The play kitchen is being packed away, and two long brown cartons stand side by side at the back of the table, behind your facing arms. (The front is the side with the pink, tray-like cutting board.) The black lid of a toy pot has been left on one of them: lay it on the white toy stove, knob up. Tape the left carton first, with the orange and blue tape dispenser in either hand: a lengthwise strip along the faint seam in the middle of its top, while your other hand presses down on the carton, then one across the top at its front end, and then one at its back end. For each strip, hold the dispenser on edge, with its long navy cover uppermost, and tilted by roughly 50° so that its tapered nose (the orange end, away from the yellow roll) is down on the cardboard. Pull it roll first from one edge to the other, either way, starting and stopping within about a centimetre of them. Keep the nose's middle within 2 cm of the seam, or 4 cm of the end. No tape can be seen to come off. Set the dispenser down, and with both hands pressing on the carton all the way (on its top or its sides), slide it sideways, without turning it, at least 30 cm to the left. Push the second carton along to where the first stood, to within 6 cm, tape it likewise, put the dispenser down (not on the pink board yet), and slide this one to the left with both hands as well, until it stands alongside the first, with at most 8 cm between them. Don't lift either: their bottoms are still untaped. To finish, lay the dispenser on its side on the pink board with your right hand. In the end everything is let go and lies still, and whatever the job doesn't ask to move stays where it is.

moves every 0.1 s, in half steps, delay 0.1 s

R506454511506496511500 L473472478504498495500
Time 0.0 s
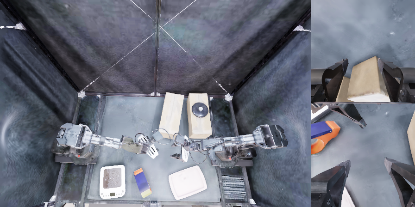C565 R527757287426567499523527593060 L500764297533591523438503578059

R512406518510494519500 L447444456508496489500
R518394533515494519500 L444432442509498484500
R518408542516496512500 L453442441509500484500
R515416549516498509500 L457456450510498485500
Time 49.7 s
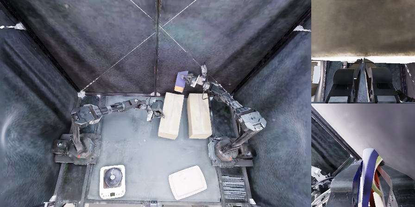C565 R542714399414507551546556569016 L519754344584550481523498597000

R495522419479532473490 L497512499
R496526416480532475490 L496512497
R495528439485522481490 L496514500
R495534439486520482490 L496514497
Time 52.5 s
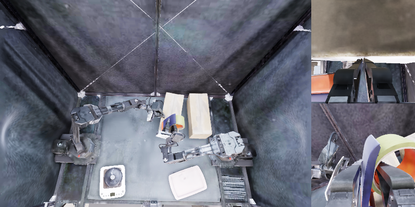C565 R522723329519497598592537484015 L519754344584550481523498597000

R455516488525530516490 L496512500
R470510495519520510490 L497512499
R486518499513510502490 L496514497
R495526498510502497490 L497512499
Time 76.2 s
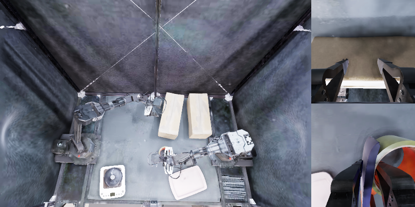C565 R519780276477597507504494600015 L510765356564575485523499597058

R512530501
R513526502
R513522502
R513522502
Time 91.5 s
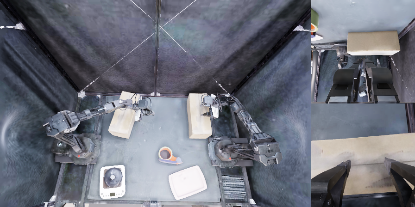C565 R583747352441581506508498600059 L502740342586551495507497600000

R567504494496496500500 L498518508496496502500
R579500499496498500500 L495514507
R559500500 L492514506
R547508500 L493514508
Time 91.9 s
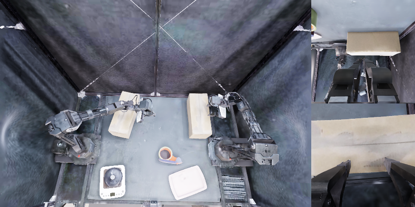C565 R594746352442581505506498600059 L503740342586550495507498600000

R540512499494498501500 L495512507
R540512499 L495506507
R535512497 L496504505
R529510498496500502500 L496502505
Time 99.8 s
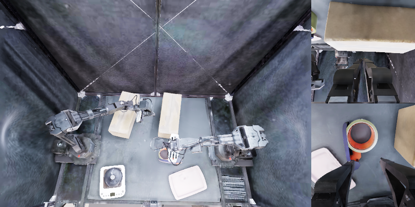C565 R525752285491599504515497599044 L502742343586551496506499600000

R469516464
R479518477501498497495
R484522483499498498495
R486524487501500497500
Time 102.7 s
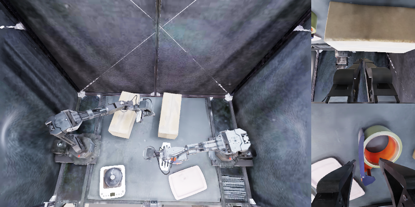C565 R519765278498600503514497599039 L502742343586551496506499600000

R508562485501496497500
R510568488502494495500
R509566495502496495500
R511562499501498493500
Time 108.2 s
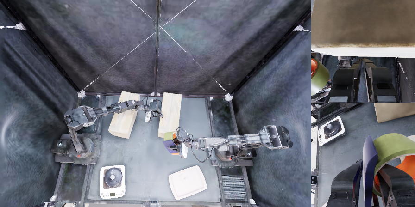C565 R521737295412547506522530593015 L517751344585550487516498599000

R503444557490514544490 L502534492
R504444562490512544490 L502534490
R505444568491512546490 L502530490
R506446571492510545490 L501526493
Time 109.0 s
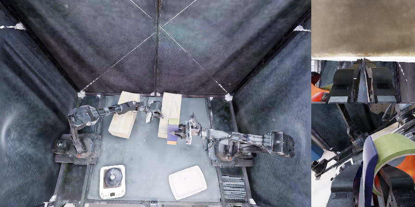C565 R523721313401504514514550585015 L517754344586549487516498599000

R501508561489506513490 L497520490500504504500
R495534550487504505490 L499520489500504504500
R492544549487506500490 L499520489
R496534539490506498490 L498518492
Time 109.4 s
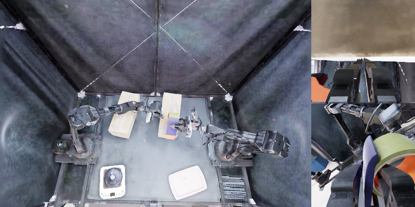C565 R523724322402500517514557581015 L517754344586549487516498599000

R496530522494502501490 L498518492
R498530513 L499518489
R498522510 L498516492
R498520510 L498518492
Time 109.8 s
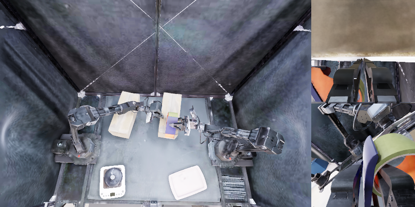C565 R523728324401500517514559580015 L517754344586549487516498599000

R498518510 L498518492
R498516510 L501514493
R500518509 L500516491
R499518507 L498518492
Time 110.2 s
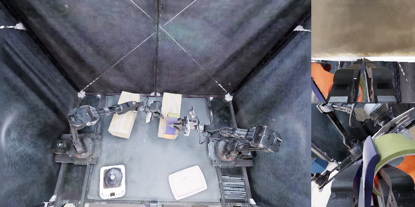C565 R522731324401500517514559579015 L517754344586549487516498599000

R500520509 L498518492
R500520509 L498516492
R500516509 L498518492
R500514509 L498518492
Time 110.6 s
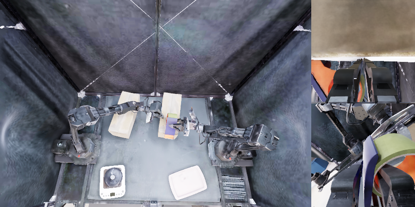C565 R522732324401499517513559579015 L517754344586549487516498599000

R502514508 L500516491
R502514508 L501516493
R501514506 L501516493
R502514508 L498516492
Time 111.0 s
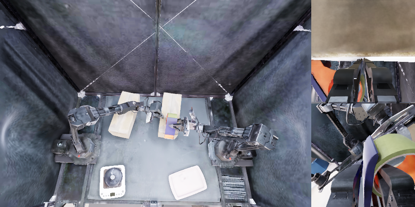C565 R522732324402498517513560579015 L517754344586549487516498599000

R501510506 L499518489
R501510506 L499518489
R501510502 L498516492
R501506502 L498516492
R501506502 L498516492
R501506502 L498518492
R501506502 L498518492
R501506502 L500518491
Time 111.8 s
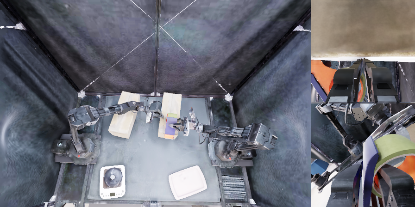C565 R522733325402498518513560579015 L517754344586549487516498599000

R501504502 L501516493
R501504502 L498516492
R501504502 L498516492
R501506502 L498518492
R501504502 L500518491
R501504502 L498518492
R499504512503502496490 L498518492
R498504522507502496490 L498518492
R500500538509502495490 L498518492
R505494556510502497490 L498518492
R511494580510506497490 L498516492
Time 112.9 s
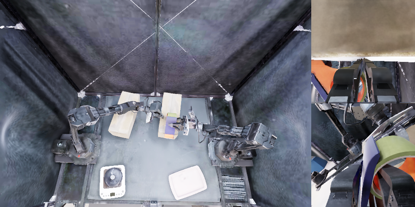C565 R522733327401499516513556582016 L517754344586549487516498599000

R516492594510508497490 L500516491
R513490593511506499490 L498516492
R511490589511504499490 L499516489
R512492591507502501490 L498518492
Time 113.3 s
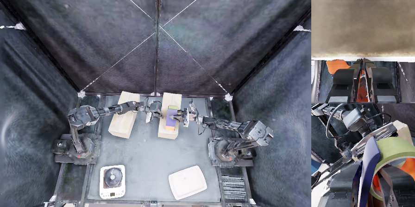C565 R524732342402500519516553583017 L517754344586549487516498599000

R515492592 L498516492
R512492569 L498516492
R511492567 L498518492
R510492574 L498518492
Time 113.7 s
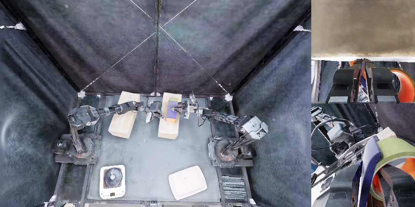C565 R526732354402499518515552584016 L517754344586549487516498599000

R512492564 L500516491
R514490569 L500518491
R512490578 L500516491
R512490564 L498516492
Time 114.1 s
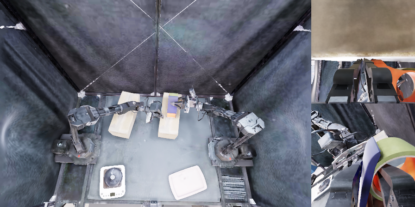C565 R527732364402499518515553584016 L517754344586549487516498599000

R514490569504504500490 L498516492
R515490578 L498518492
R513492563 L498516492
R516490568 L498518492
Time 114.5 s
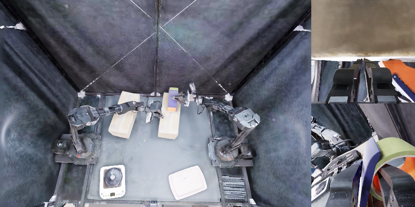C565 R528732375402499519516553583016 L517754344586549487516498599000

R515488578506502499490 L498518492
R514490565505502497490 L498518492
R519488569504504500490 L498518492
R517488579 L498518492
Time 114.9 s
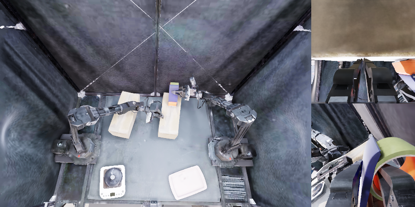C565 R529732383402499518515553583016 L517754344586549487516498599000

R516488564504504500490 L498516492
R518488567506504499490 L498516492
R517484579506502499490 L498518492
R516486564 L498518492
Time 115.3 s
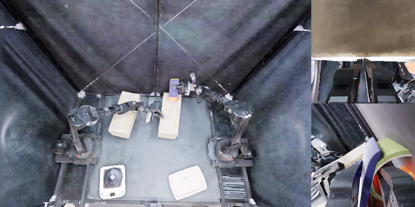C565 R530732393402499518515553583016 L517754344586549487516498599000

R519486560506504499490 L498518492
R517484561506502499490 L500518491
R519484560506504499490 L501516493
R517486550504504500490 L498516492
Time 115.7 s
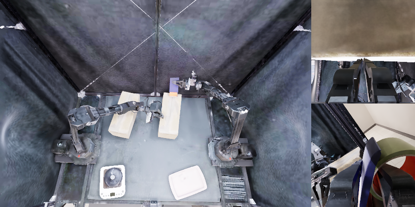C565 R532733404402499518515553583016 L517754344586549487516498599000

R513478534506504499490 L498516492
R506470515 L498518492
R498434505 L498518492
R500406504 L498518492
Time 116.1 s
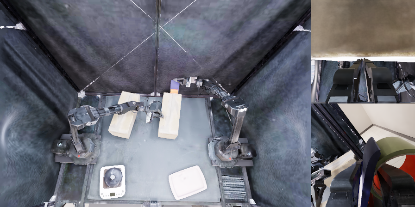C565 R534733408402502520518554582016 L517754344586549487516498599000

R506396481501510497490 L498518492
R511390458499520494490 L498516492
R509404441494530489490 L498516492
R503424433491534487490 L498518492
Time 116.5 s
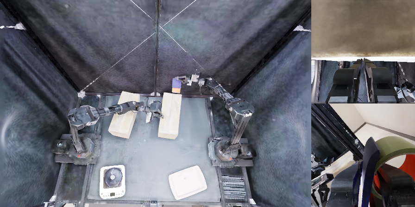C565 R537726405406511532533555577015 L517754344586549487516498599000

R495436423491534487490 L499516489
R497442418492534489490 L498518492
R496446412493536490490 L499518489
R497452409493538490490 L498518492
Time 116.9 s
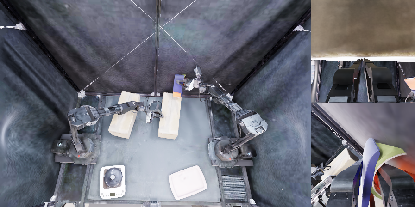C565 R538723393418526551556555562015 L517754344586549487516498599000

R495456435496524497490 L499518489
R495460435498522501490 L499516489
R498468428496528500490 L498518492
R493466424496526500490 L498518492
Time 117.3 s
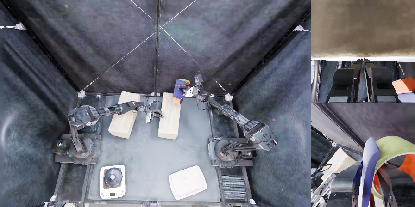C565 R538722383431534564570552549015 L517754344586549487516498599000

R487468416496524502490 L499518489
R491472419499526503490 L498518492
R489474413499526503490 L499518489
R488470436504514503490 L498518492
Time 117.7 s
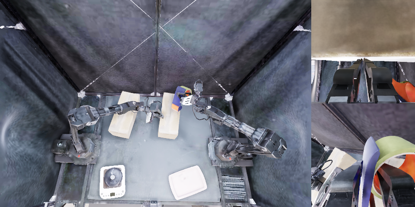C565 R537722369444538573579550535015 L517754344586549487516498599000

R489474438504514503490 L498518492
R493482436504520503490 L498518492
R484484415504522503490 L498518492
R486480435505514504490 L498516492
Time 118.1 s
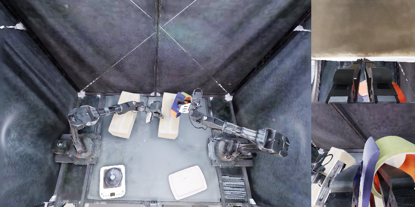C565 R535722358454539580584547527015 L517754344586549487516498599000

R485484438506516503490 L498516492
R484490436509522500490 L498518492
R475490420512522498490 L498518492
R468486415518526499490 L498516492
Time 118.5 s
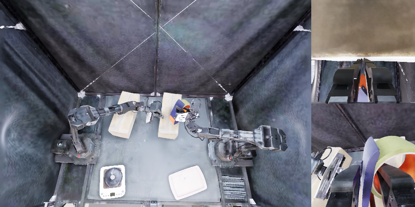C565 R534724347466536587589541518015 L517754344586549487516498599000

R466486420523530501490 L498516492
R473482446518520504490 L498516492
R474482451519520506490 L498518492
R470484453524528507490 L498518492
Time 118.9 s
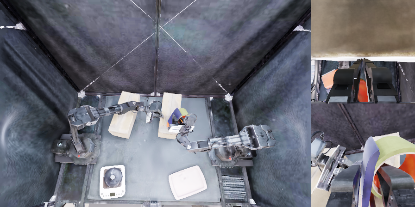C565 R530725338481527595593534509015 L517754344586549487516498599000

R463488443529532507490 L498518492
R458490443530530509490 L500518491
R460488455529532516490 L498518492
R460488463529534521490 L498518492
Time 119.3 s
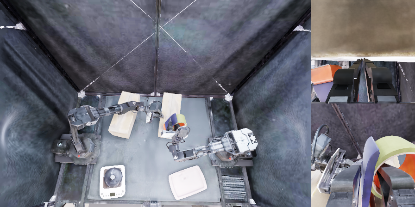C565 R525727330501509600594533496015 L517754344586549487516498599000

R455488474525534525490 L500518491
R448488480520530528490 L498516492
R464484488511518526490 L498516492
R481492494506508520490 L500516491
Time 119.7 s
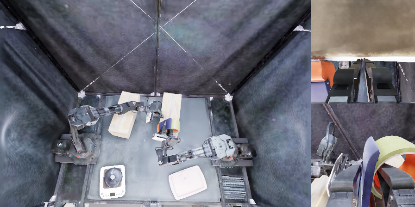C565 R518729327519497598590541484015 L517754344586549487516498599000

R492498498504502516490 L500516491
R494502497503500514490 L498516492
R496502497500500513490 L498516492
R495498496499500512490 L498516492
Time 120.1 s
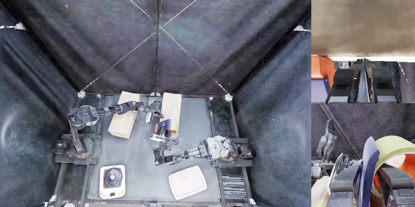C565 R517731327520495598589543484015 L517754344586549487516498599000

R494504497498498510490 L498518492
R495508498498498508490 L498518492
R494512497496498509490 L498518492
R496518497495498507490 L500514491
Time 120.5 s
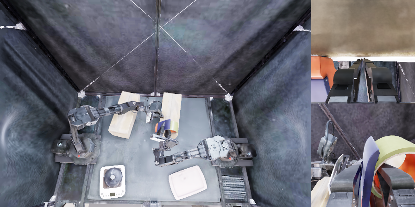C565 R517731327521493598588545484015 L517754344586549487516498599000

R495520498495498507490 L498518492
R495518498494498506490 L498518492
R495516498494498506490 L498518492
R495516498493498504490 L500516491
